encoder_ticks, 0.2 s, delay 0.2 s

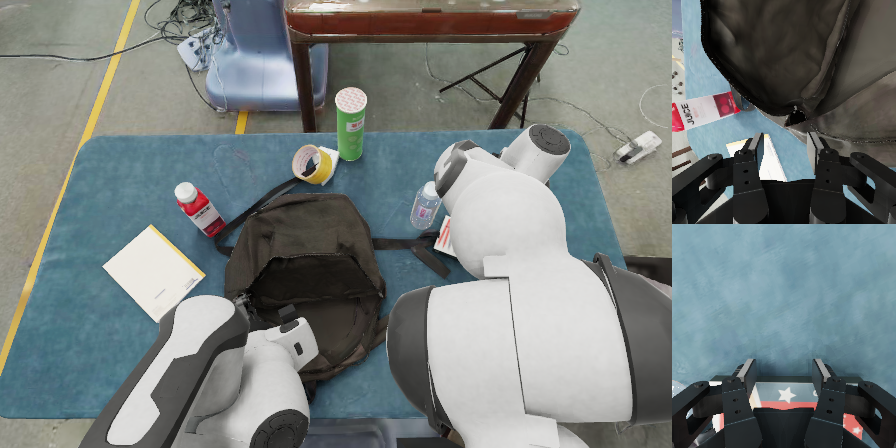R joints -151 -41 139 -115 44 139 -59, 580 -364 27, 0 3 -100, -43 -90 -3, 50. L joints 12 -25 -40 -171 71 161 -73, 348 150 138, 55 33 -76, -72 -28 -64, 40. Camera 222 -31 861, 39 1 -92, -2 -100 -2
333,1585,3630,741,2544,3630,1372,50,2184,1765,1598,102,2859,3879,1214,40

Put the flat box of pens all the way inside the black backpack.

421,1605,3582,653,2576,3669,1353,50,2184,1765,1598,102,2860,3879,1210,40
